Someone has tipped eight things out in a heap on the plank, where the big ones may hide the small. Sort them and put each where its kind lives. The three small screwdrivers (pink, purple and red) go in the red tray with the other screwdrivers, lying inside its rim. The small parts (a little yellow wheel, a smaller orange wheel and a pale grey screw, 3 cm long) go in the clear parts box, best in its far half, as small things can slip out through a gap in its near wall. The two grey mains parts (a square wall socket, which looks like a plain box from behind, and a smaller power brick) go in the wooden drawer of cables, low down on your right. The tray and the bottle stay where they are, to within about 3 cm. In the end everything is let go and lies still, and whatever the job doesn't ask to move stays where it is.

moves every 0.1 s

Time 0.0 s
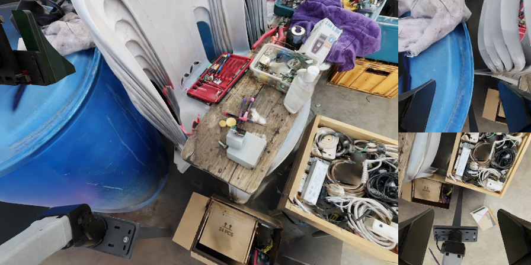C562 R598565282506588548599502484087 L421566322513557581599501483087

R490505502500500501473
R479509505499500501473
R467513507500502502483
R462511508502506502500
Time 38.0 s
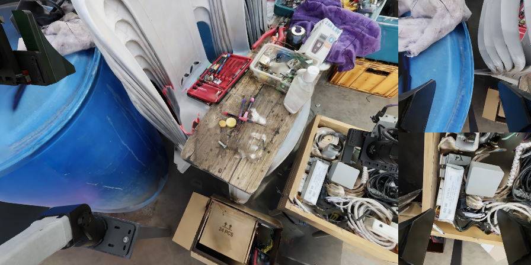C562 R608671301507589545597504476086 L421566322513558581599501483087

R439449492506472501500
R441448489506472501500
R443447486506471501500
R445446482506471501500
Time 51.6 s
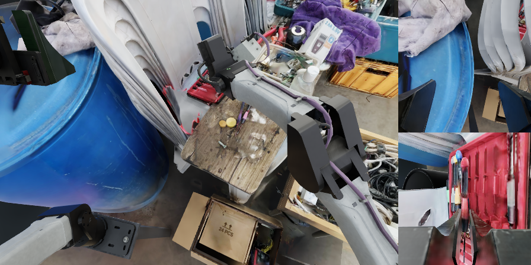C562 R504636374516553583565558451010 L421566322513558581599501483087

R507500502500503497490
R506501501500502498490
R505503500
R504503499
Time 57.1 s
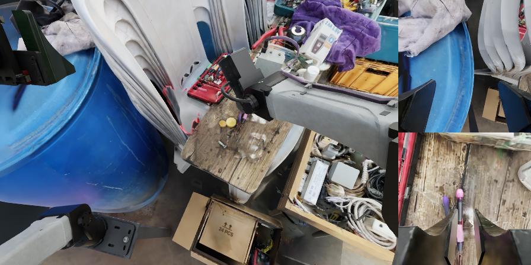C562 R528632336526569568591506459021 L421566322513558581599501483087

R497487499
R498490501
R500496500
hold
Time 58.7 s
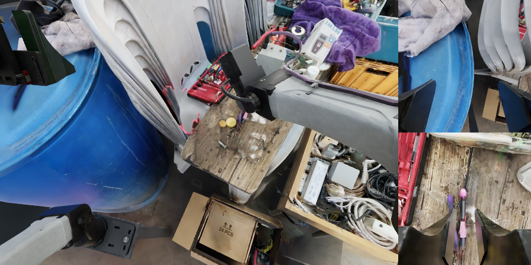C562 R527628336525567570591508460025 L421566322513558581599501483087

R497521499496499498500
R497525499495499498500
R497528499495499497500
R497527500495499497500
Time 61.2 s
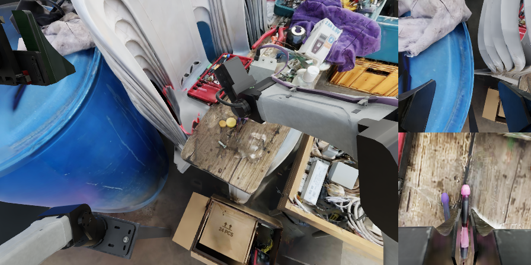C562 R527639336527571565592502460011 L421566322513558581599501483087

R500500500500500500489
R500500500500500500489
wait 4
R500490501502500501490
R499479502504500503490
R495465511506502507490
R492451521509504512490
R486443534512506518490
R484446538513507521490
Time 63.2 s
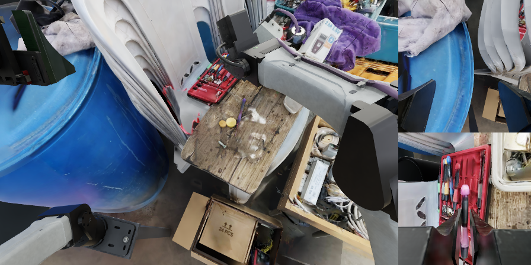C562 R515623365512561579573549452011 L421566322513558581599501483087

R496506541508504514490
R497510535507503510490
R499510528505501507490
R499506523505501505490
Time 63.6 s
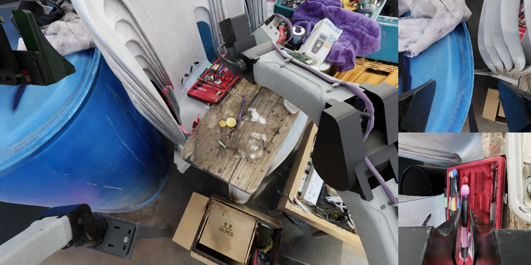C562 R514629375510558581567555451011 L421566322513558581599501483087

R500502521505500505490
R501499516504500504490
R501499513504500504490
R502500510503500503490
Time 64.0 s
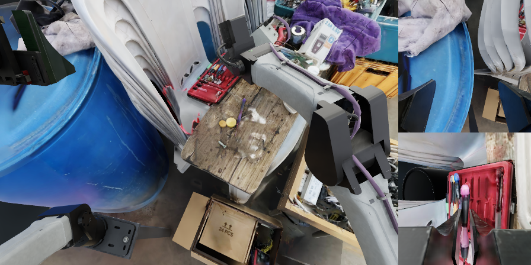C562 R514631378510557581566557452011 L421566322513558581599501483087

R502502509503500503490
R502503510502500503490
R502504510502500503490
R503503510502500502490
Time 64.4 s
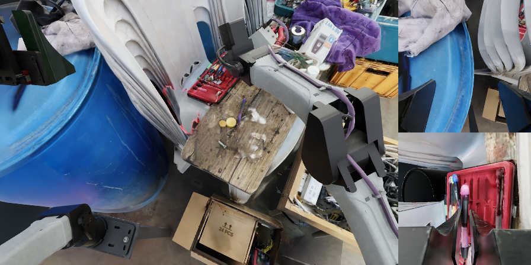C562 R514633379510557581566557451011 L421566322513558581599501483087

R503502507
R503499507
R503497506502499502490
R503496506502499502490
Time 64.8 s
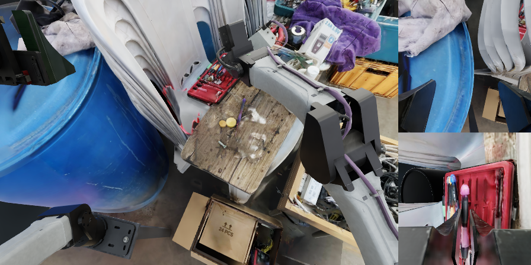C562 R514635379510557581566557451011 L421566322513558581599501483087

R503496506502499502490
R503496506502499502490
R502496505
R501497504
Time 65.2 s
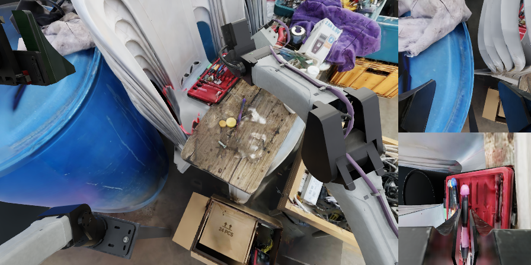C562 R515634380509557582565559452011 L421566322513558581599501483087

R499498502
R498499500
hold
hold
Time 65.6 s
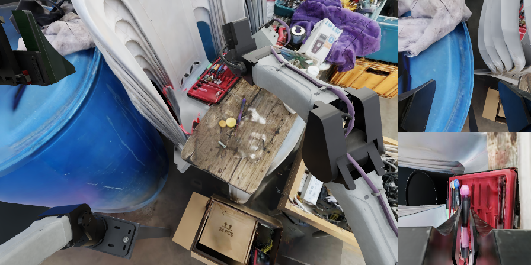C562 R515633381509556582565560453011 L421566322513558581599501483087

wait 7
R500501499500500500516
R500501499500500500516
R500500499500501500514
hold
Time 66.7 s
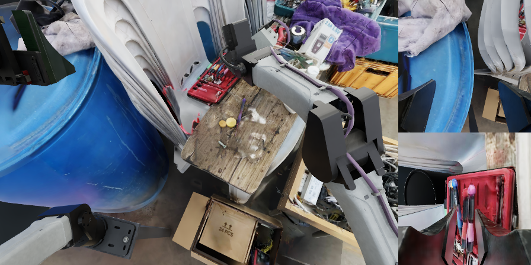C562 R515634381509556582565559452025 L421566322513558581599501483087

R501498500
R502497500
R501497500
R501497500
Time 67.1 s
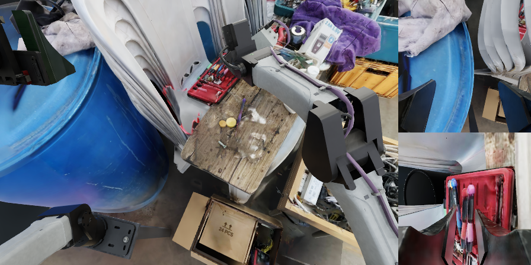C562 R515635380509557582565559452025 L421566322513558581599501483087

R501497501
R501486498501500500500
R500475495
R500464483500497496500
R500448473500495493500
R500441464499493489500
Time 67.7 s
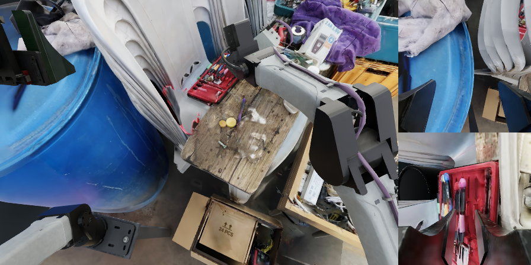C562 R516632375509559580568555452025 L421566322513558581599501483087

R497441460499491487500
R499456460498491486500
R504474456495491483500
R508484454493491481500
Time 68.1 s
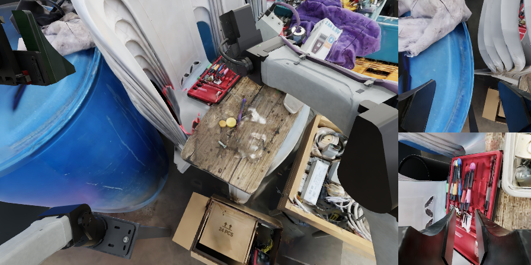C562 R514619364507559581578547459025 L421566322513558581599501483087

R509488458493492482500
R509488457494492482500
R509489455495492482500
R509491457495492483500
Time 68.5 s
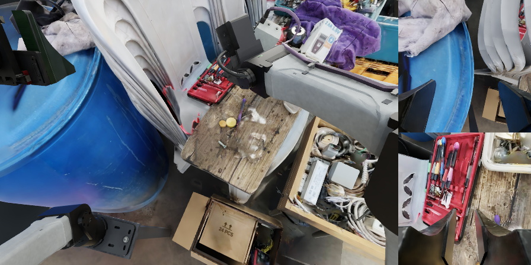C562 R516619350510563577587532463025 L421566322513558581599501483087

R507497459496492484500
R507501461496493485500
R508503466497494486500
R505502475499495489500
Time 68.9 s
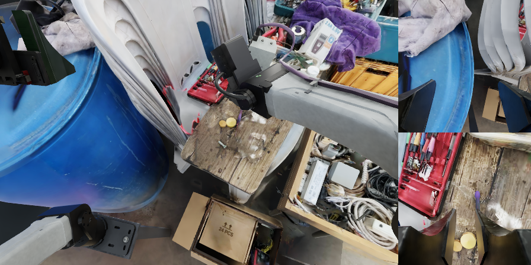C562 R517624338512567574593518469025 L421566322513558581599501483087

R504500483500496491500
R504498487501497493500
R503496490502498495500
R503492494503499496500
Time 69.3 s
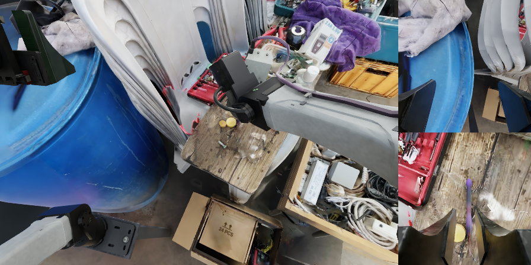C562 R518628333514568572595511472025 L421566322513558581599501483087

R501490497503499497500
R501490499503499497500
R501493498502499497500
R502496497501499497500
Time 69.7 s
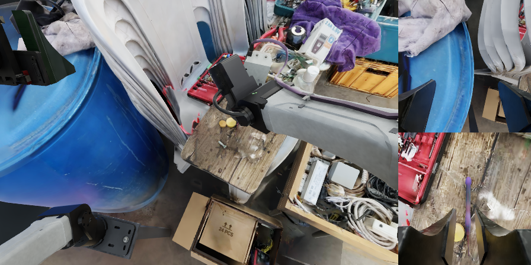C562 R518629332514568572596510472025 L421566322513558581599501483087

R502498497500500497500
R502499497500500497500
R502498498500500497500
R502498498500500497500
R502498498500500497500
R502498498500500497500
R502498498500500497500
R502498498
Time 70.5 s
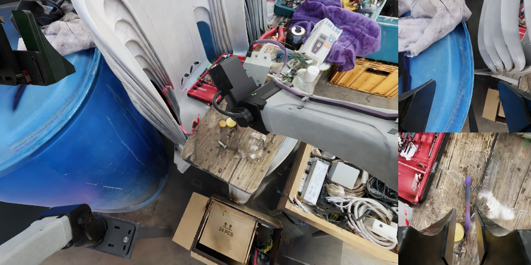C562 R518629332514567573596509473025 L421566322513558581599501483087

R502498498
R502499498
R502499498
R501499498
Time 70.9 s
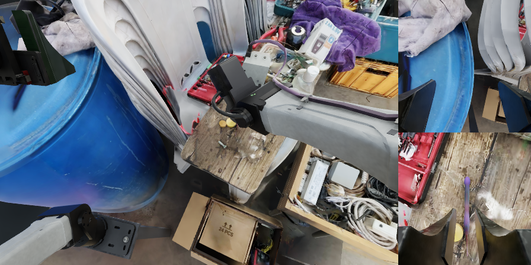C562 R519629332515567573596508473025 L421566322513558581599501483087

hold
hold
hold
hold
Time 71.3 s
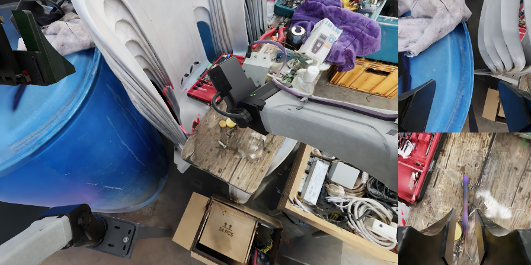C562 R519629331516567572596507473025 L421566322513558581599501483087

R500498501
R499498501
R499498501
R498506501499500500500
R497513501498500499500
R497515501
R497519501497500498500
R498523502496500498500
R498526502496500497500
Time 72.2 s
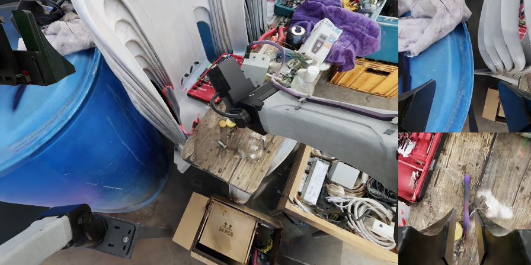C562 R518630331516568572596506473025 L421566322513558581599501483087

R499528501495500497500
R500524501496500497500
R499522501496500498500
R499522501496500498500
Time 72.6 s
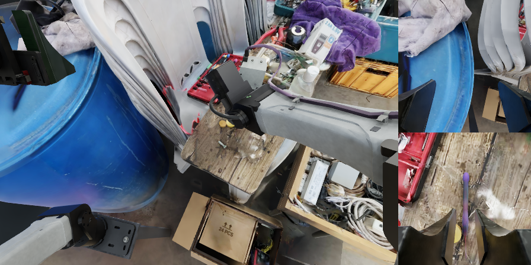C562 R518633331517569571596505473025 L421566322513558581599501483087

R499524501496500497500
R500524500496500497500
R500522500496500498500
R500519500497500498500
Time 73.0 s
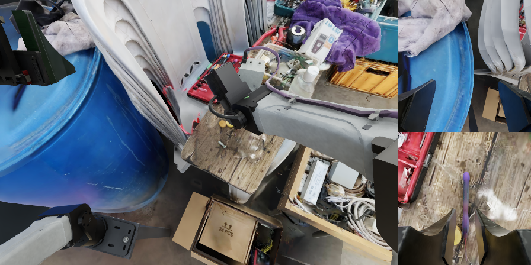C562 R518635331517569570596504473025 L421566322513558581599501483087

R500517500497500498500
R500517500497500498500
R500517500497500498500
R500515500
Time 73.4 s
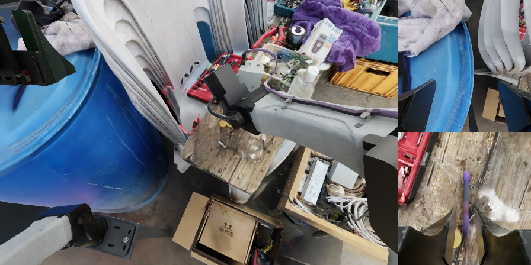C562 R518638331518570569596502473025 L421566322513558581599501483087

R500509500
R500502500
R500499501
hold
hold
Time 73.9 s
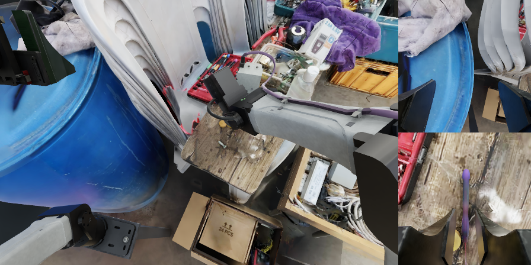C562 R518639331518571568596501473025 L421566322513558581599501483087

R500500500500500500474
R500500500500500500474
R500500500500500500486
R500500500500500500491
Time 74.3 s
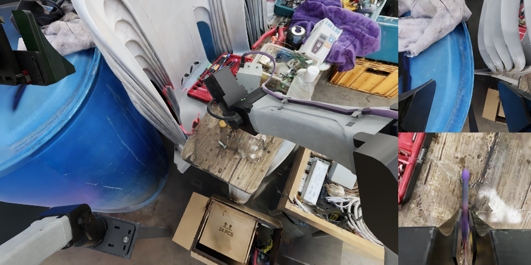C562 R518639331519571568596501473009 L421566322513558581599501483087

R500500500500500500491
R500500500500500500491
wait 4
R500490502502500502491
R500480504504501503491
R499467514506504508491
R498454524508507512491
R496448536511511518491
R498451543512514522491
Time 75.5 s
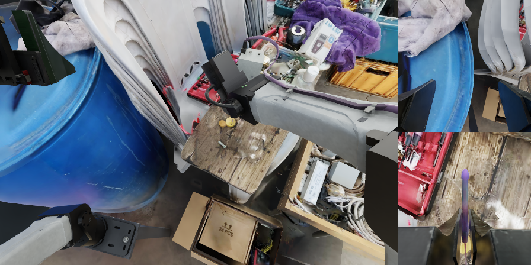C562 R516629339517567573594511468005 L421566322513558581599501483087

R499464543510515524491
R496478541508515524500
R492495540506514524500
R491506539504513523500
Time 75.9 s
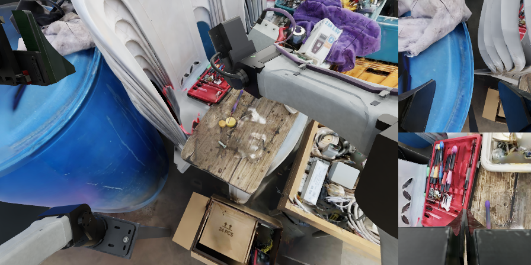C562 R515619354515561578584534457000 L421566322513558581599501483087

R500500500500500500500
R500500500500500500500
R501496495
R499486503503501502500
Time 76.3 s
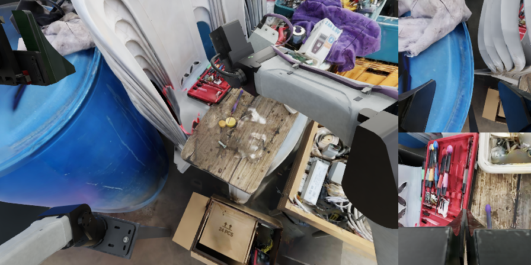C562 R516624355516563576583533455000 L421566322513558581599501483087

R498485503504501502500
R498485495499498500527
R498486486495496497527
R497486478491493494521
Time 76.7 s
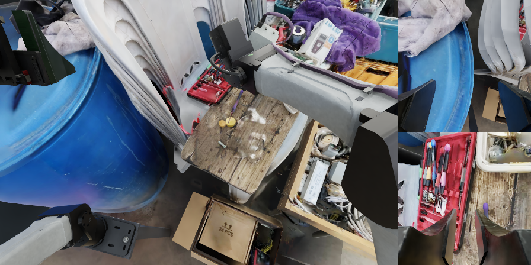C562 R517624353517565574584529455025 L421566322513558581599501483087

R495487473488491492500
R495486478491493494500
R496490480491493496500
R498496481492494497500
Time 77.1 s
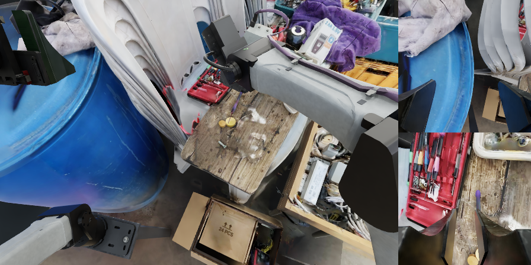C562 R516623348519570569589518457026 L421566322513558581599501483087

R498498481492494497500
R496496484493495498500
R494497487495495500500
R494498491496496501500
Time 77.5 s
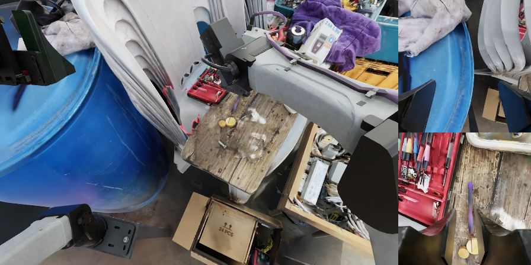C562 R516624344520573565591511459026 L421566322513558581599501483087

R495502492496497501500
R495504493496497501500
R494505494497498501500
R494504495497498502500
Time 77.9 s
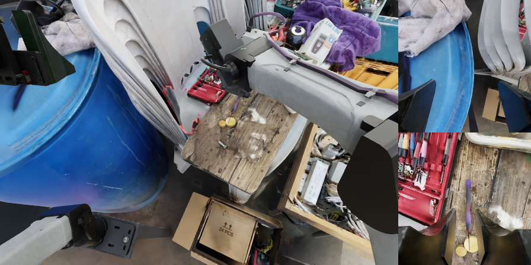C562 R517624343521574564591510459026 L421566322513558581599501483087

R494503496498498502500
R494503496498498502500
R494503497498498502500
R495503497498498502500
R495503497498498502500
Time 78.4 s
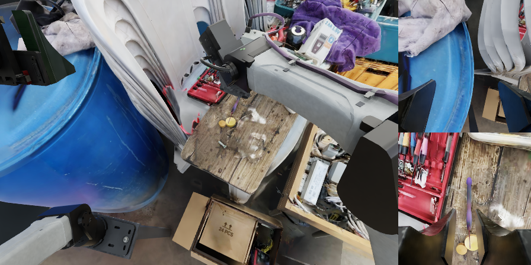C562 R516624343519575563591510460026 L421566322513558581599501483087

R497502498
R498502498
R499501499
hold
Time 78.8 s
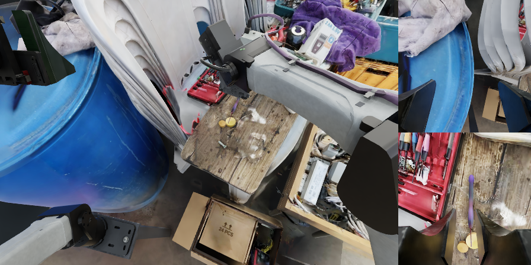C562 R515625342518576563591511461026 L421566322513558581599501483087

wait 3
R501510498498500499500
R501519495497500498500
R501519495497500498500
R501523496496500497500
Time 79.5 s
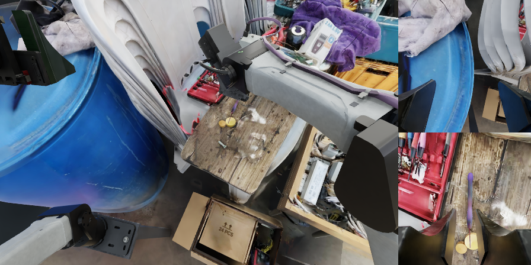C562 R515627341518577561592509461026 L421566322513558581599501483087

R502524497496500497500
R502525498496500497500
R502521499497501498500
R502514500
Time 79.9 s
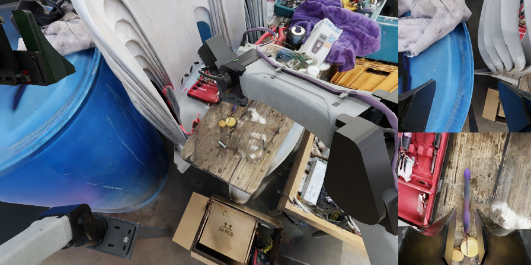C562 R515634340521579558592505461026 L421566322513558581599501483087

R501510500499501499500
R501509501
R500511501499501499500
R500511502
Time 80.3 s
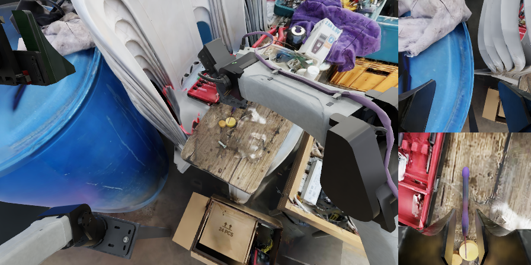C562 R516637340521580556592503461026 L421566322513558581599501483087

R500510502
R500504502
R500500503
R499500503
R499500503
R500500503
R500500503
R499500503
R499500503
R499500503
R500500503
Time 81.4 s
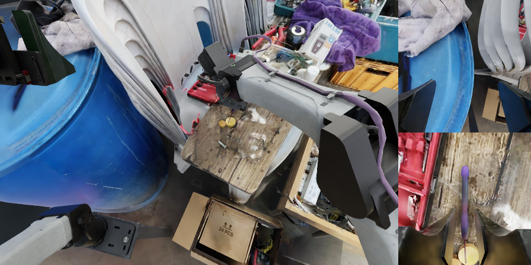C562 R516639340522580556592502461026 L421566322513558581599501483087

R500499502
hold
hold
hold
